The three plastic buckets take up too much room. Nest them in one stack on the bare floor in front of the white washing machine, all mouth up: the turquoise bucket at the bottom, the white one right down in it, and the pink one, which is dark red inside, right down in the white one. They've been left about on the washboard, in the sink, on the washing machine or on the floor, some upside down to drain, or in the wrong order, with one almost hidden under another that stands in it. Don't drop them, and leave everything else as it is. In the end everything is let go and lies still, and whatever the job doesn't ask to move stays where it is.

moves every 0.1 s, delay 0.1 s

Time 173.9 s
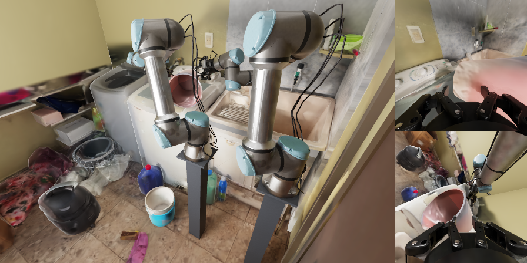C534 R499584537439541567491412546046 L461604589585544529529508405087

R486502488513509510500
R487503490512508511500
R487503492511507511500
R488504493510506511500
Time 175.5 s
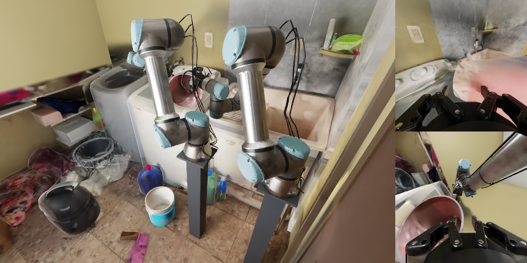C534 R488586532447499585526405515046 L461604589585544529529508405087

R496503501
R496504502
R496504502
R496504502
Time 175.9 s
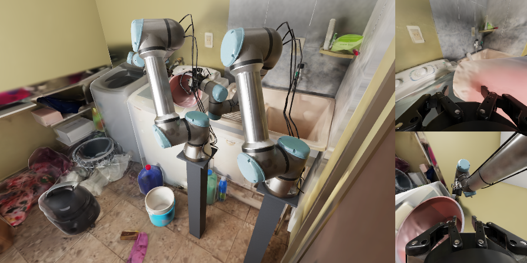C534 R487586532448497585528405513046 L461604589585544529529508405087

R496504502
R496503502
R496503502
R496503502
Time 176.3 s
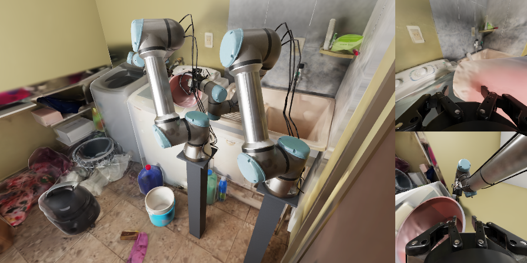C534 R486587533448497585528405513046 L461604589585544529529508405087

R496504501
R496504501
R496503501
R497503501
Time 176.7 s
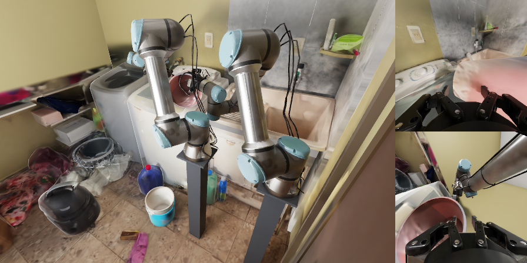C534 R486588533448497585528405513046 L461604589585544529529508405087

R498502501
R499502501
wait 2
R499502504500500500494
R499502508501500500494
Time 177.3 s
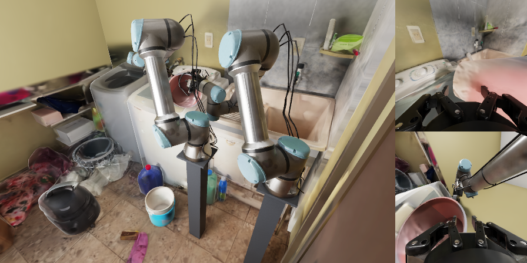C534 R485588533448497585528405513046 L461604589585544529529508405087

R498502511501500500494
R498503513
R499502514
R500502514
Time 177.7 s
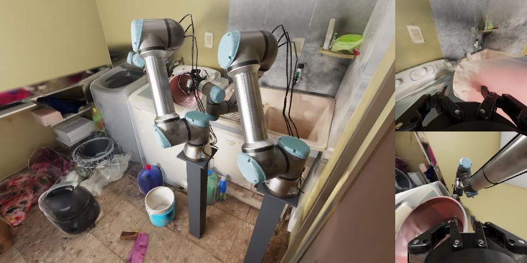C534 R485589535448496585528405513040 L461604589585544529529508405087

R501501514
R501501511
R502501510
R502501510
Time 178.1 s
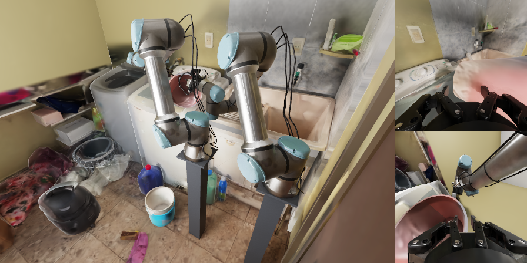C534 R485589538448496585528405512040 L461604589585544529529508405087

R502501510
R502501510
R501501508
R501501507
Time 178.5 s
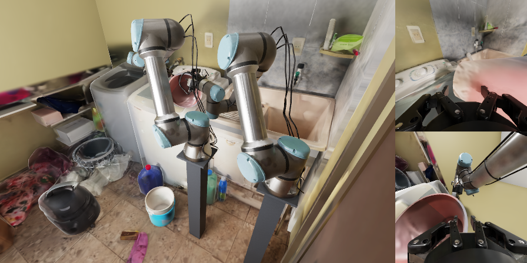C534 R485589541448496585528405512040 L461604589585544529529508405087

R501501507
R501500507
R501500506
R501500506
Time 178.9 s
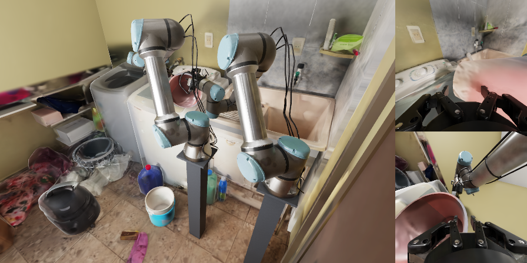C534 R485589542448496585528405512040 L461604589585544529529508405087

R501501505
R501501505
R501501505
R501501504
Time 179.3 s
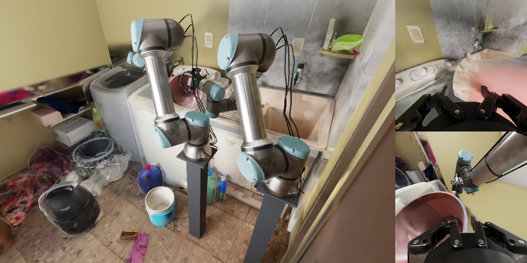C534 R485589543448496585528405512040 L461604589585544529529508405087

R501501504500500500490
R501500504500500500490
R501500504500500500490
R501500504
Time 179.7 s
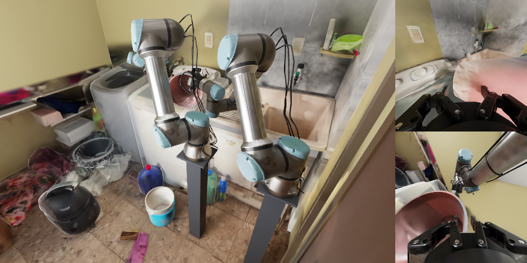C534 R486589544448496585528405512038 L461604589585544529529508405087

R500501504500500500495
R500501504
R500501505
R501501504500500500470
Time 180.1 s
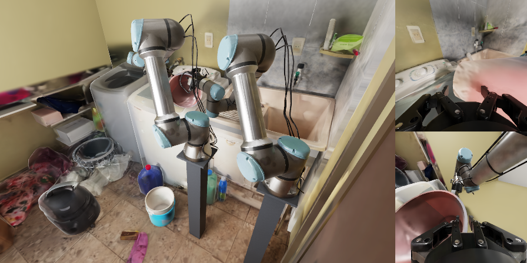C534 R486589545448496585528405512030 L461604589585544529529508405087

R501500503500500500470
R501500502499500500470
hold
R500500501499500500479
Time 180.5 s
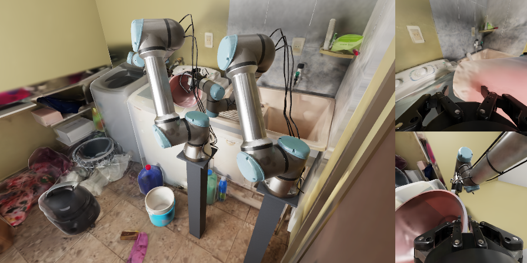C534 R486589546448495585528405512016 L461604589585544529529508405087

R500501501499500500489
R500501500500500500489
R500501500500500500489
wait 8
R500497501498501501490 L496498502
R500492502496501502490 L491496505
R500486504493503503490 L488494507500501503500
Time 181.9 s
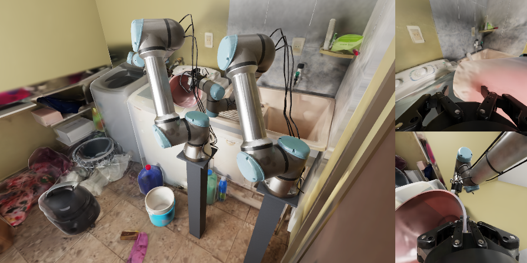C534 R486589546448496585528405512011 L461604589585544529529508405087

R500481506491503504490 L485493508500502506500
R499481505493503504490 L487494507500502506500
R499479506492504505493 L487494506500503507500
R499476506492504505493 L487493506499503508500
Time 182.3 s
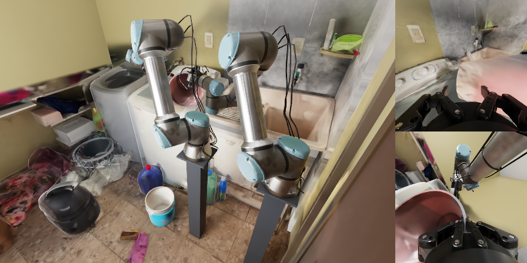C534 R486587547450500587531407518007 L458602591583547528527509404087

R499477505492504505493 L488494505499503507500
R500477507491505506493 L486492505499503508500
R500477508489505506493 L485492506499504509500
R501478510488506507493 L484490506498504510500
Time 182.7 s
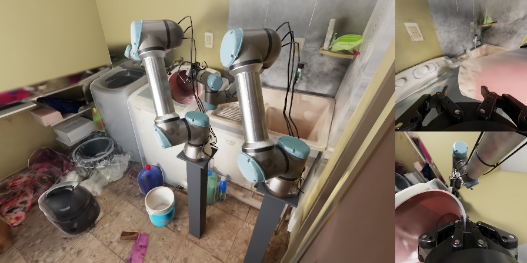C534 R485582549453505588536410524007 L455601592581553526524510404087

R501478511487506508493 L483489506497503510500
R502478512487506508493 L483488505493500509500
R502479513487506508493 L483487505489497508500
R503479514487506508493 L483487504486494508500
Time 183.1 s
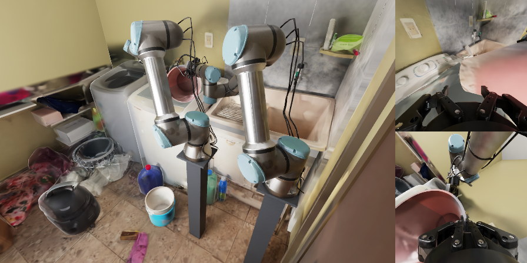C534 R486578552457512590542415532007 L451598593577560522522509403087

R504480514486506508493 L483486503484491507500
R505481515486507508493 L484486502483490507500
R505482515486507508493 L484485501483489507500
R506484516486507509493 L485484500483488508500
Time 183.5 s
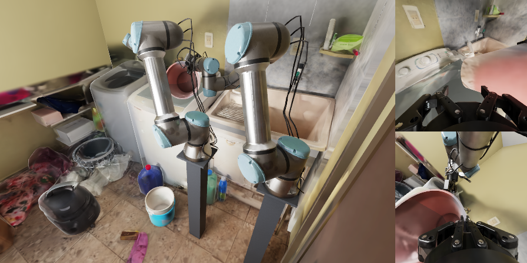C534 R487575556461520590549422539007 L447595594572567519527498404087

R506485516486507509493 L485484500484488508500
R507486517486507509493 L486483498484487508500
R508487518486507508493 L487482497485487508500
R509488518487507508493 L488481496485486508500
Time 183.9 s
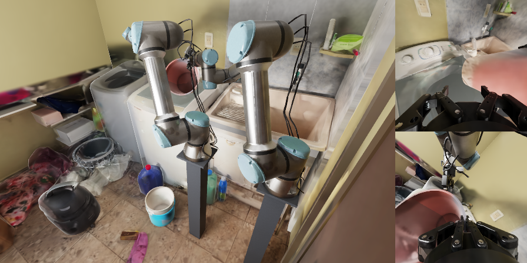C534 R488573560464529589557431545007 L444592594566574516537487408087

R509489518487506508493 L489479495486486508500
R510490519487506508493 L490479494486485508460
R510491519486506508493 L491479493487485509460
R510492519486506509493 L493479492487484509460
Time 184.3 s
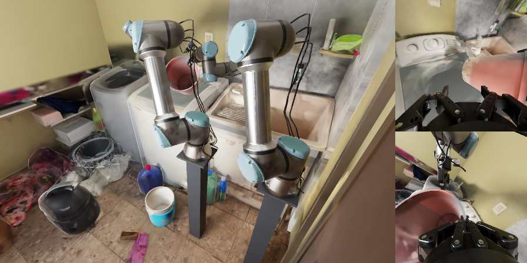C534 R490571564467537587563441549007 L441588592559580514549478415087

R511493519486507509493 L494479491488484509490
R511494519486507509493 L495479490488484509469
R512495519486507508493 L496479489489484509483
R512497520486507508493 L498479488489483509500
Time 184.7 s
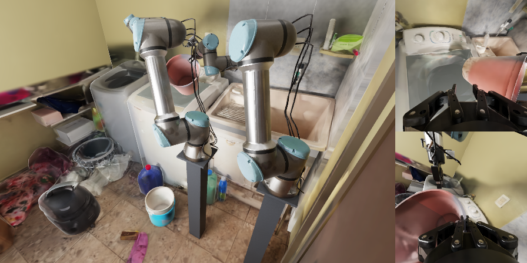C534 R492571569469545584570452552007 L439583590551585512561474425048

R512500520486506508493 L499479487490483509500
R510500516490505506493 L500484490492487507500
R510501515490505506493 L501485490493487507500
R510502515490505506493 L502486489493486507500
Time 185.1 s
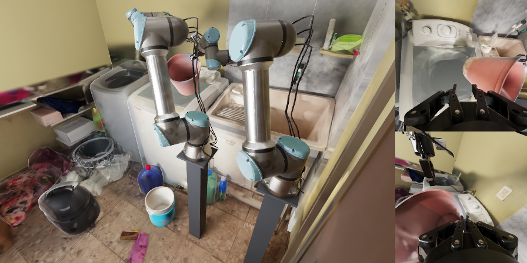C534 R495571574470553580575462553007 L439579588543589511572473437046

R508502513491504505493 L503488491495489506500
R509503514491504506493 L504488490495488506500
R510504515490504506493 L504488490495487507500
R509503512492504505493 L504490492495489506500
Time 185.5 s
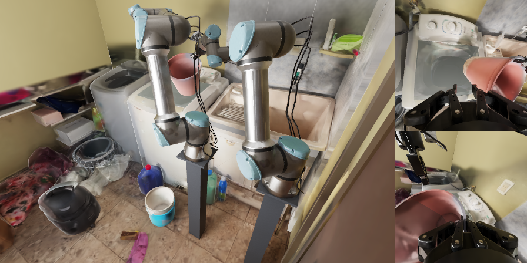C534 R497572577471558576579470553007 L439576585538592510580473446046

R510504513491504506493 L505489491495487507500
R511505514490505506493 L506489490495486507500
R509504512491504505493 L506490491496488506500
R510505513491504505493 L506490491497488506500
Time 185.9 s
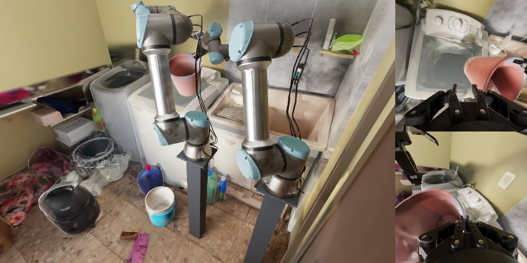C534 R500574580471562573582477553007 L440574583531594509586476456046

R509505513491504505493 L507491491497488506500
R510505512491504505493 L507491492497488506500
R509506512492504505493 L507492492497488505500
R509505511492504505493 L507493493497489505500
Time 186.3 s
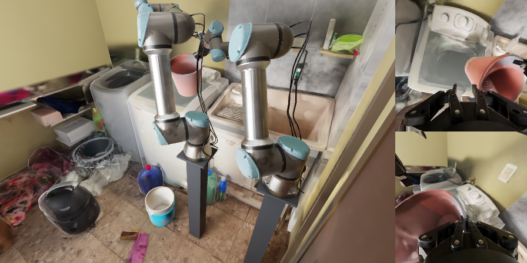C534 R502576583470567569585485551007 L442572581526596509591479465046

R508505510493503505493 L507493493498490504500
R508505509494503504493 L506494494498490504500
R506503507495503504493 L506495495499492503500
R506503507495502503493 L505495495499492502500
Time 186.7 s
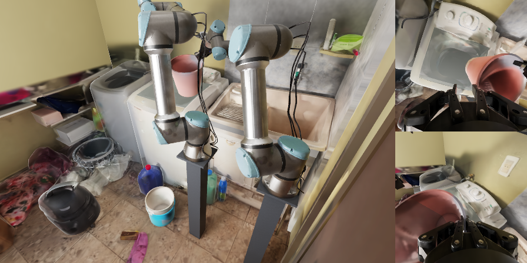C534 R504577586470570565586491549007 L443571579522597509595481474046

R505503506496502503493 L505496496499493501500
R505502506496502503493 L505496496499493500500
R504502505496502502493 L505496496499493500500
R504502504497502502493 L505496496499494500500
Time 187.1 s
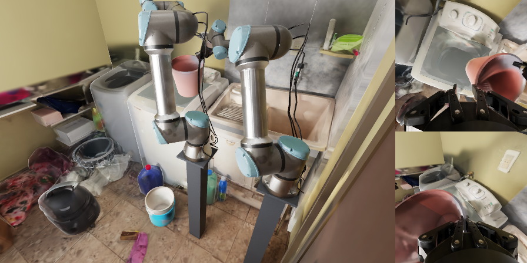C534 R506579587469571563588495548007 L445570578520598509596482480046

R504501504497501502493 L505496497499494500500
R503501504498501502493 L505497497499495500500
R503500503 L504497497499496500500
R502500503498501501493 L504498497500496500500
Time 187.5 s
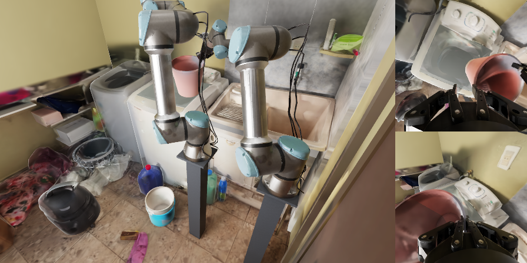C534 R506580588469573561588498547007 L446570577520598509597482485046

R502500502 L503498497500496500500
R502499502498501501493 L503498497500496499500
R502499502 L503497498500496499500
R502499502 L504497498499496499500
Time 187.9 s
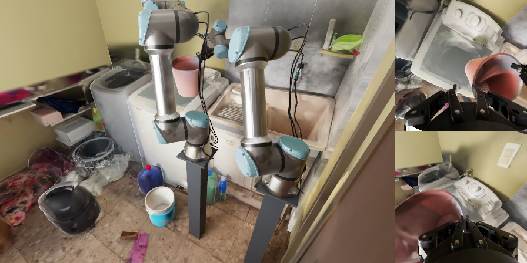C534 R507580589469574560589499547007 L446569577519598509598482489046

R502499502499501502493 L504497498499496500500
R502499502 L504497498499496500500
R502499502 L504497498499495500500
R501500502499501501493 L504497498500495500500
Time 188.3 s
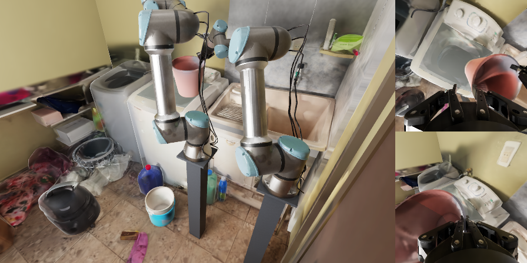C534 R508581589469574560589500546007 L447569576520598509598481492046

R501500502 L504498497500495500500
R501499502499501501493 L504498498500496500500
L503498498
L502498499
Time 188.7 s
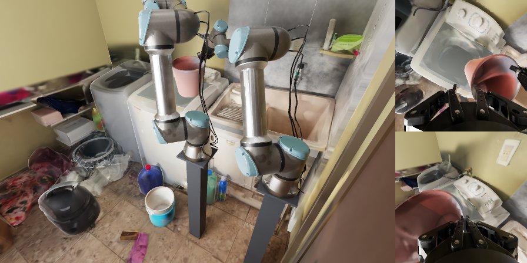C534 R508581590469574559589502545007 L448569576519598509598481496046

hold
hold
hold
hold
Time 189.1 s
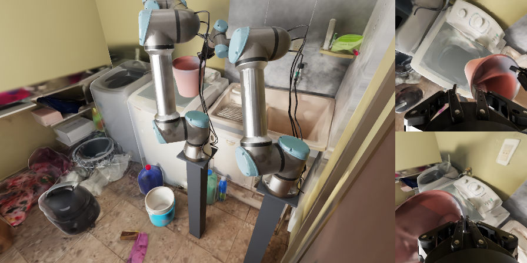C534 R508581590468574559589502545007 L448568575519598510598481497046

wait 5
R500501500498500499493 L504503500
R499502500497500498493 L509505500
R499504501496500497493 L514507500
R499506501495500497493 L517509500500500499500
R499508502495500497493 L518509499
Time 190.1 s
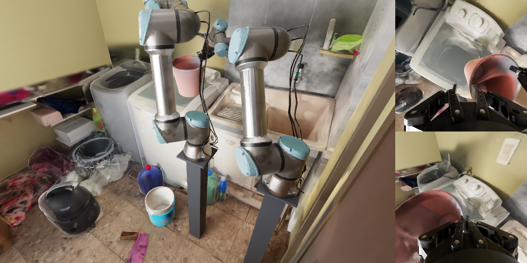C534 R508581590469576558589502545007 L450569575519598510598481497046

R499508502495500497493 L519510499
R499507502496500497493 L520510499
R499506501497500498493 L520510499
R499505501498500499539 L515507500
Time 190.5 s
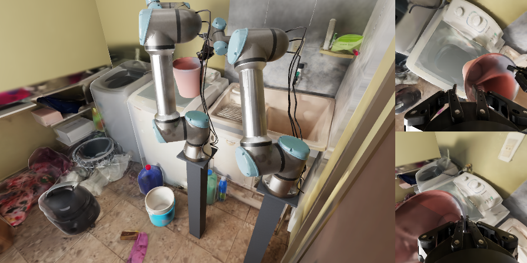C534 R508582590471578555589502545007 L454572575520598510598480497046

R500504501499500499539 L511505500
R500504501499500500539 L506503500
R500503501499500500539 L503501500
R500503500499500500532
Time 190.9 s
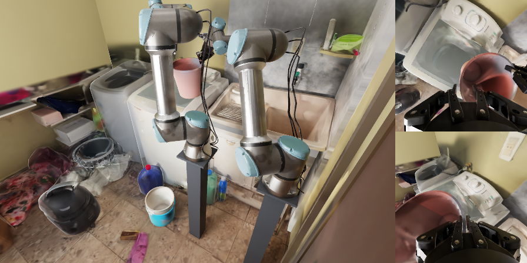C534 R508582591472579554589501545022 L457573575520598510598480497046

R500503500500500500516
hold
hold
hold
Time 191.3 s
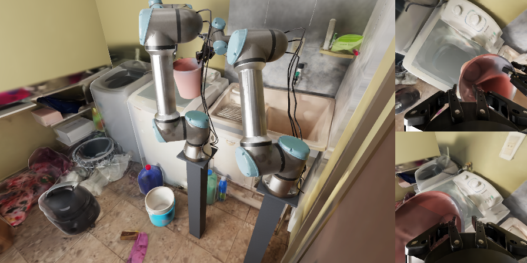C534 R507583591472579554589502545046 L458573575520597510598480497046

hold
hold
hold
hold
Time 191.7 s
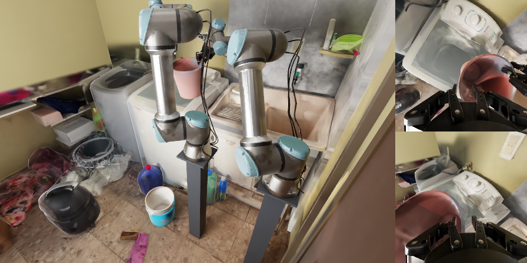C534 R507583591472579554589502545046 L458573575520597510598480497046

R500498500
R500492499
R500486499
R500480498
R499476498
R499481499
R500480498
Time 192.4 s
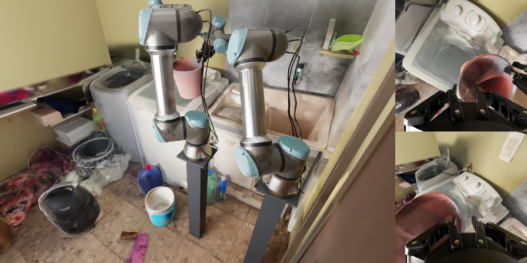C534 R508580590472579554589502545046 L458573575520597510598480497046

R500480498
R502479498
R504477497
R507478497
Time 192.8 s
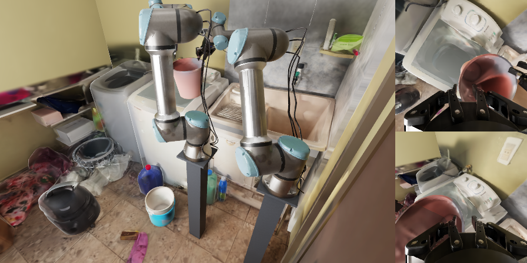C534 R508575590472579554589502545046 L458573575520597510598480497046

R510478496
R513480496
R515481495
R517483494
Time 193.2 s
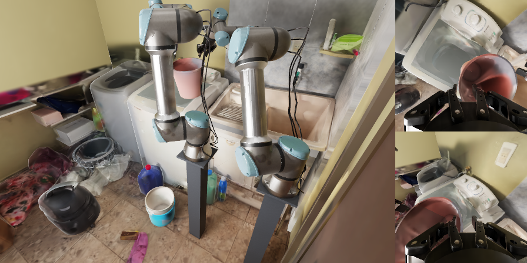C534 R510571589472579554589501545046 L458573575520597510598480497046

R518485494
R519488493
R520491493
R516494494
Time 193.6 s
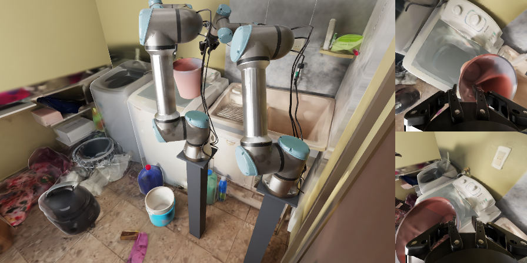C534 R514567588472579554589501545046 L458573575520597510598480497046

R515495494
R514496494
R513496494
R513497494
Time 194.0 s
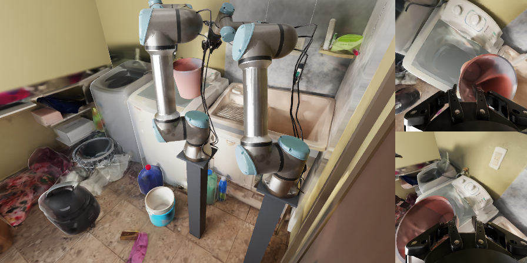C534 R517565586472579554589501545046 L458573575520597510598480497046

R513497494
R512498494
R511498495
R510499495
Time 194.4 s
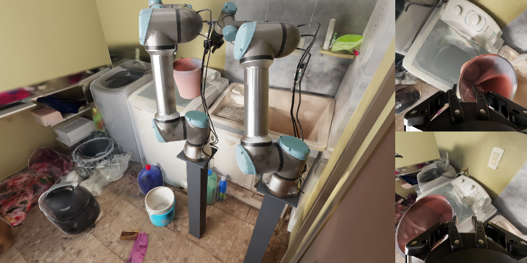C534 R520565585472579554589501545046 L458573575520597510598480497046

R509499496
R508499496
R508499496
R507499497
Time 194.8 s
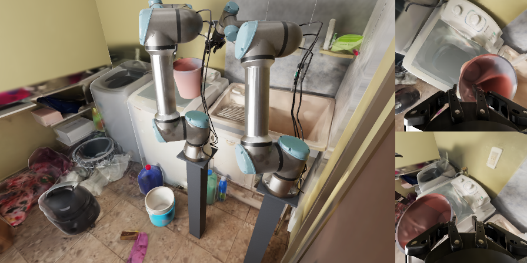C534 R523564584472579554589501545046 L458573575520597510598480497046

R506499497
R505499498
R505499498
R504500498
